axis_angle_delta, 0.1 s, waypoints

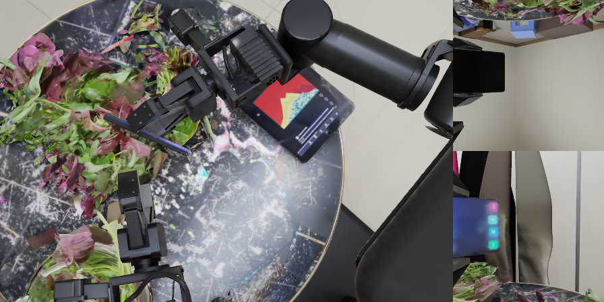R 424 47 242, 23 97 -3, 1 -3 -100, 67. L 378 103 248, 80 -60 0, 0 0 100, 94. Camera 200 96 898, 16 -17 -97, -73 -68 0

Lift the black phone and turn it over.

right position: 0.2 0.5 0.3; rotation: 0.97 0.19 -0.16 1.0; gripper: 2.6
left position: 0.1 0.1 0.0; rotation: 0.99 -0.11 0.08 0.6; gripper: 9.3
